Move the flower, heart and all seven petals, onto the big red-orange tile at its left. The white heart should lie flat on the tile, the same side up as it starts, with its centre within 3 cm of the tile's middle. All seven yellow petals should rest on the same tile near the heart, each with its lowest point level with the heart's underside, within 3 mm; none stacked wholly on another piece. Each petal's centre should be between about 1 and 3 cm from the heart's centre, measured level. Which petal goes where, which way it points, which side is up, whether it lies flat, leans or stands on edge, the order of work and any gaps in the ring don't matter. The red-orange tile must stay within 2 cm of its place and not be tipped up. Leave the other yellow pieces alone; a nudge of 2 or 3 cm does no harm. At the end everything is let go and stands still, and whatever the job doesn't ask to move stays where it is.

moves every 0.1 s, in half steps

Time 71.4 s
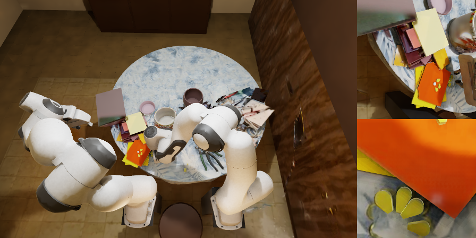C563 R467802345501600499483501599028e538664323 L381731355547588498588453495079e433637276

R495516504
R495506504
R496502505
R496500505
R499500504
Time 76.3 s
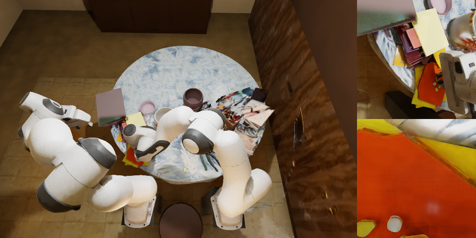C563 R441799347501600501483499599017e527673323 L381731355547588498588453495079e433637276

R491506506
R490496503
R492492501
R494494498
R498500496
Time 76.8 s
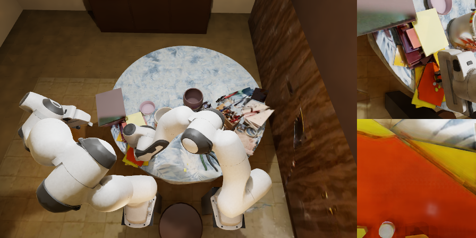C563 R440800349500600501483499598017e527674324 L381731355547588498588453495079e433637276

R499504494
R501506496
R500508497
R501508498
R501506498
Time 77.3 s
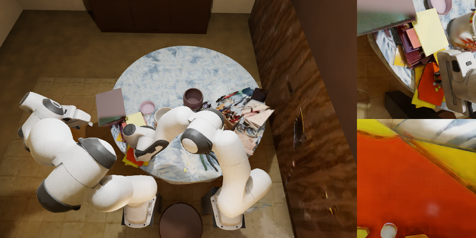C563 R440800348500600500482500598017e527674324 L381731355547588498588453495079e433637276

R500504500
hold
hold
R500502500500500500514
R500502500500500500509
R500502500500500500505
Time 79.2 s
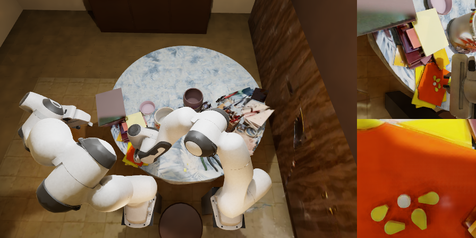C563 R448796343499600498521502598024e530667319 L381731355547588498588453495079e433637276

R627478436504592498500
R610488443504578498500
R579488458504550498500
R551486470504530498500
R531484481503518500500
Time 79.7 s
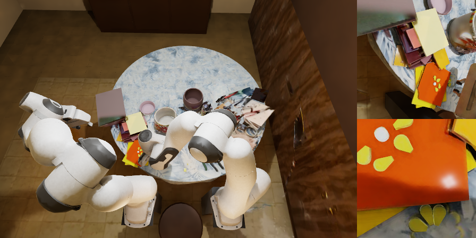C563 R461796337500600499554501584024e533659313 L381731355547588498588453495079e433637276

R522484486503512500500
R521484488503508500500
R521486488503506500500
R518488488
R514490491
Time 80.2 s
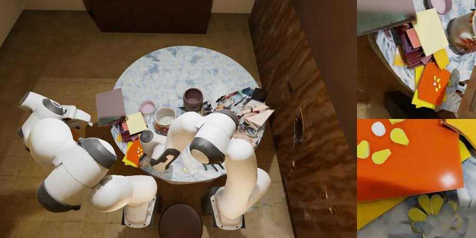C563 R463795336500600499557500582024e534657311 L381731355547588498588453495079e433637276

R506494495
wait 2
R498504503
R498504503
R498504503
R496504502
R496504502
R496504502
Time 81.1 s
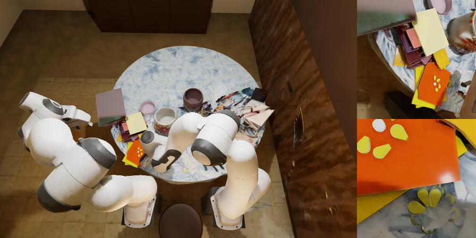C563 R464794335500600500558500582024e535656310 L381731355547588498588453495079e433637276

R496504502
R496504502
R496504502
R496504502
R496504502
R496504502
R496504502
R497502500
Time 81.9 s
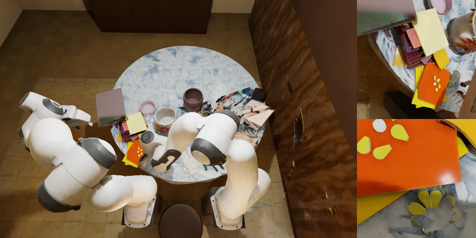C563 R464794335500600500558500582024e534656310 L381731355547588498588453495079e433637276

hold
hold
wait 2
R499510502500500500506
R495520504500502500506
R494532505
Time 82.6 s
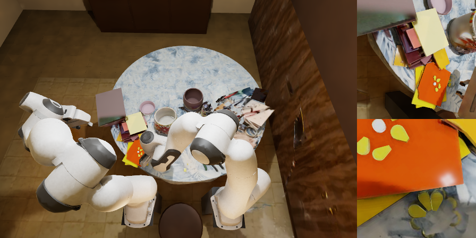C563 R464795336500600500557500582028e534657311 L381731355547588498588453495079e433637276

R494542505
R493544503
R494544501
R494536501
R494526501
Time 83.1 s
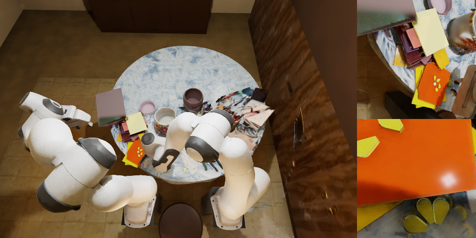C563 R464803336500600499558500582028e530662314 L381731355547588498588453495079e433637276

R494516501
R494506501
R496502502
R497498500
hold
hold
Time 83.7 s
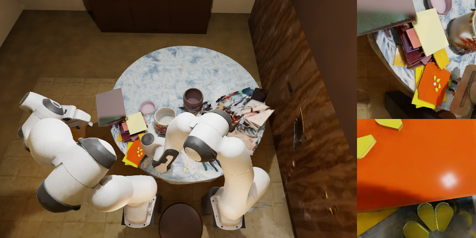C563 R463804336500600500558500582028e529663314 L381731355547588498588453495079e433637276

R498500499
R500502500
hold
R500502500
R500504500
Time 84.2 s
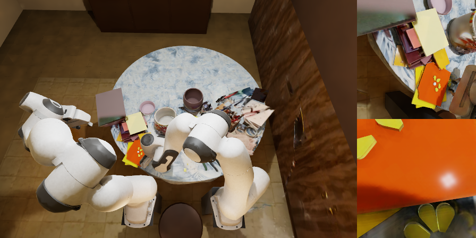C563 R463804336500600500558500581028e528663314 L381731355547588498588453495079e433637276

hold
R500504500
R499504502
R498504503
R496504502
R495504504
R495502504
R496502502
hold
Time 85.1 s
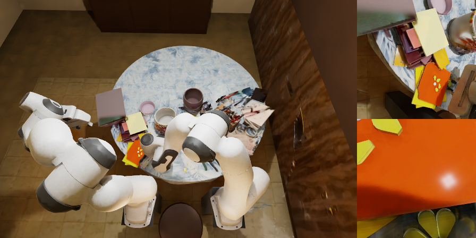C563 R462805336500600500558500581028e528664314 L381731355547588498588453495079e433637276

hold
hold
R500500500500498500485
R500500500500498500485
hold
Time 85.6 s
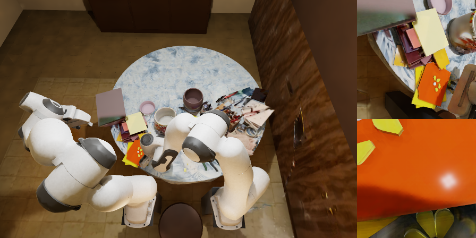C563 R462805336500600500558500581018e528664314 L381731355547588498588453495079e433637276

hold
hold
R500500500500500500506
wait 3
R506490499
R511478495
R511464495
R511450495
R504438495
R499430494
R467436494
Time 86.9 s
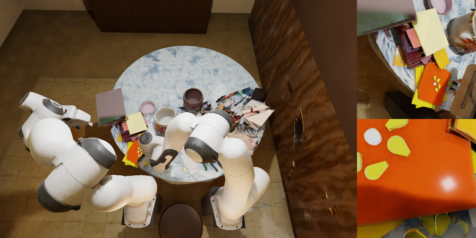C563 R459799337498600501559500581018e529662313 L381731355547588498588453495079e433637276

R437444494
R404460497
R380474500
R388500498495500496500
R405526498494500495500
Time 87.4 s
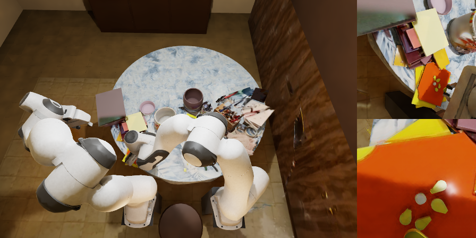C563 R442792337498600503557499582018e526663311 L381731355547588498588453495079e433637276

R441546500494502495500
R470554503494504495500
R489540505495504496500
R496522505497504498500
R496504505
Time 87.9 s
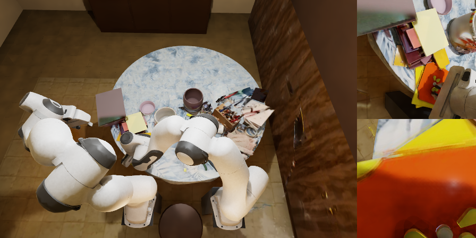C563 R437800337500600500557500582018e520671314 L381731355547588498588453495079e433637276

R496494502
R496492502
R497494500
R498498499
R501502498
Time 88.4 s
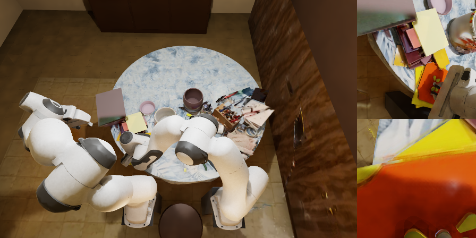C563 R436800337499600501557500582018e520671314 L381731355547588498588453495079e433637276

R502504497
R502506497
R502506497
R502506497
R501504498
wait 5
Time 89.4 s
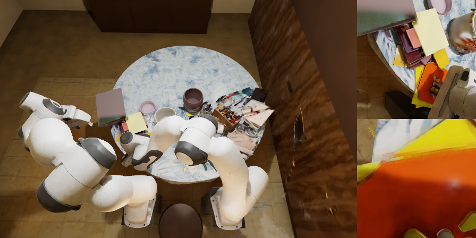C563 R437801337499600500558500582018e520671314 L381731355547588498588453495079e433637276

hold
R500500500498500499514
R502500501500500500509
R500500500500500500505
hold
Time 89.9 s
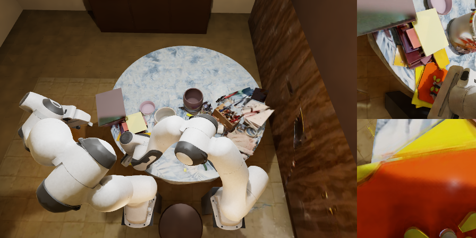C563 R437801337500600500558500581023e520671314 L381731355547588498588453495079e433637276

R500500500500500500505
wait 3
R503490500
R504480498
R516470499500512500500
R526462499500524500500
R550456499501548498500
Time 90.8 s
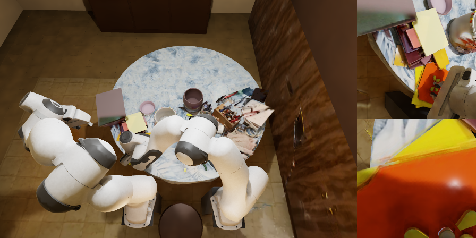C563 R436799338499600499564501577024e520670313 L381731355547588498588453495079e433637276

R573454498501566498500
R598458497501584498500
R612460492501598498500
R617466491503606500500
R621470489504608501500
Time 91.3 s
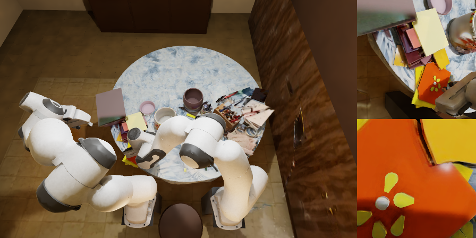C563 R450796339502600498595499530024e525663309 L381731355547588498588453495079e433637276

R614476489505602504500
R607482486505596504500
R589488485505578504500
R573492484503562502500
R551490485503538502500
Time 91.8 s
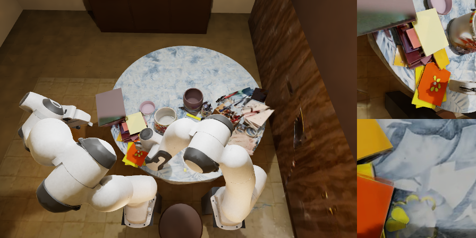C563 R465796339502600499597497478024e528657305 L381731355547588498588453495079e433637276

R532488486502520504500
R521486488504510505500
R517486490504506505500
R517486490504504505500
R517486490
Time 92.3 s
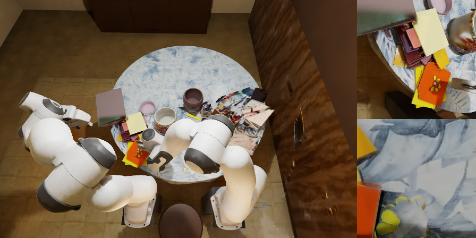C563 R467796339501600499596499471024e529656304 L381731355547588498588453495079e433637276

R514486491
R510490493
R505494496
hold
hold
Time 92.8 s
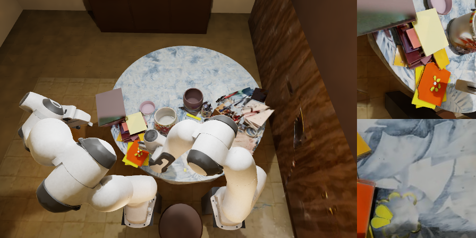C563 R468794337500600500596500471024e531654302 L381731355547588498588453495079e433637276

R498504503
R498504503
R496504502
R496504502
R497504500
R497504500
R497504500
R497504500
R496504502
R496504502
R496504502
R496504502
R496504502
R496502502
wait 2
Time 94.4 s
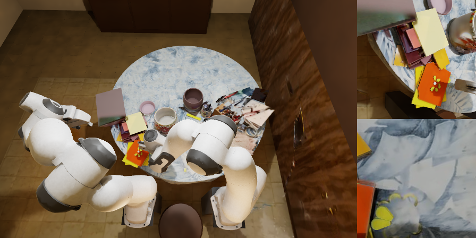C563 R468794338500600500596500471024e530655302 L381731355547588498588453495079e433637276

hold
hold
hold
R498510499498516499532
R496520499498532499532
R494532501498542499518
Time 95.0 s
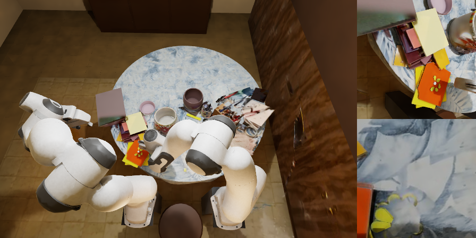C563 R468796338500600499593500463058e529655303 L381731355547588498588453495079e433637276

R494540501501546498500
R496542502501534498500
R496542502503520500500
R498534503502510501500
R498526506502506501500
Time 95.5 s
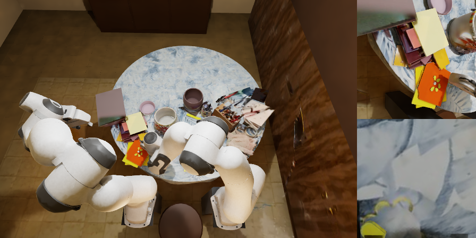C563 R467803337500600499586499449055e524659303 L381731355547588498588453495079e433637276

R498514506
R498506506
R498500506
R499500504
hold
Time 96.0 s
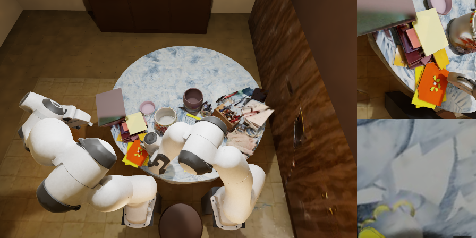C563 R467804338500600500586500448055e523661304 L381731355547588498588453495079e433637276

hold
hold
R500504500
R501504498
R502504497
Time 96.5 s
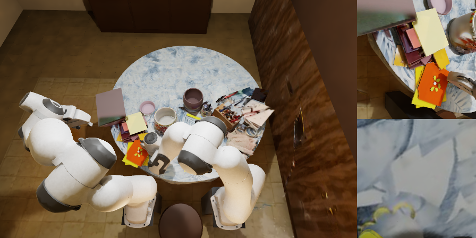C563 R467804338500600500585500447055e523661304 L381731355547588498588453495079e433637276

R502504497
R502504497
R502504497
R504504498
R504504498
R504504498
R504504498
R504504498
R504504498
R504504498
R504504498
R504504498
R504504498498500499460
R504504498498500499460
R504504498498500499468
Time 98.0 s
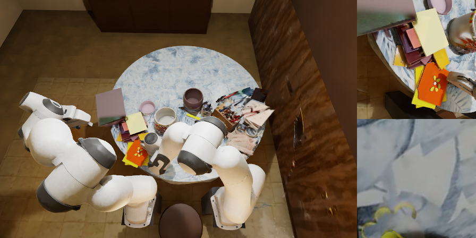C563 R467804338499600500585501447009e523661304 L381731355547588498588453495079e433637276

R505504496500500497490
R505504496500500497507
R505504496500500497506
R505504496500500497505
R504504498500500497505
R505504496498500499505
R505504496498500499505
R504504498498500499505
R504504498498500499505
R504504498498500499505
R504504498498500499505
R505504496498500499505
R504504498498500499505
R504504498498500499505
R508494496498500499505
R510484493498500499505
R510468493498500499505
R507452493498500499505
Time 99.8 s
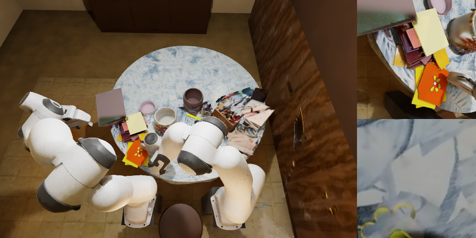C563 R467804338499600501585501447004e523661304 L381731355547588498588453495079e433637276

R497438490498504499500
R485426489498506499500
R477430488498510499500
R469440485498510499500
R477454488498508499500
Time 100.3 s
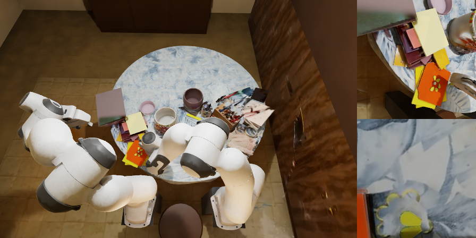C563 R465799336499600500583501444004e525658301 L381731355547588498588453495079e433637276

R483464493
R491470499
R493470503
R495470504
R495472504
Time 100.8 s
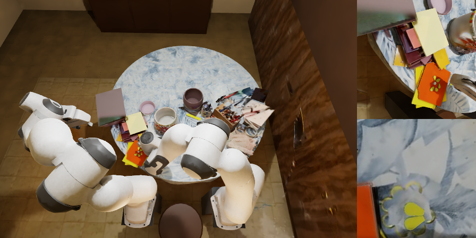C563 R463797336500600500582500443004e525657300 L381731355547588498588453495079e433637276

R496478502
R498488499
hold
R502504497
R502506497
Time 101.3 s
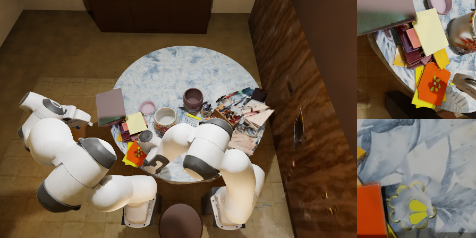C563 R463794336500600500582500443004e527655299 L381731355547588498588453495079e433637276

R502506497
R502506497
R504506498
R503506500
R502504501
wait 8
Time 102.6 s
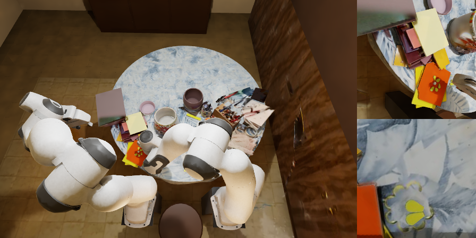C563 R463794336500600500582499443004e527656299 L381731355547588498588453495079e433637276

hold
hold
hold
R505512514500498500527
R513522527500496500527
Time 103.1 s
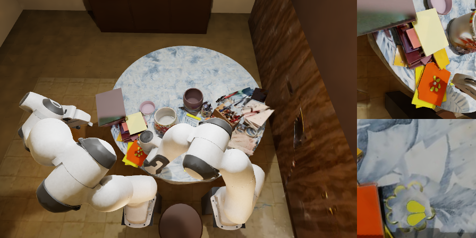C563 R463795336500600500582500442025e526656300 L381731355547588498588453495079e433637276

R518534537500496500514
R521540542501494498500
R513542534501492498500
R502542521501492498500
R495534514501492498500
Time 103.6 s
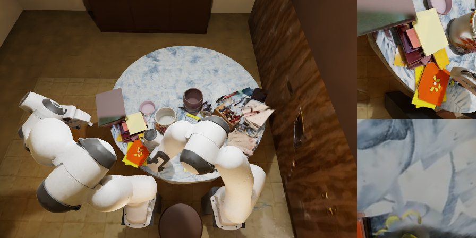C563 R467801341500600499581500442029e525659304 L381731355547588498588453495079e433637276

R493526510501492498500
R492516511501492498500
R492508511503494500500
R493502510503494500500
R493500510503494500500
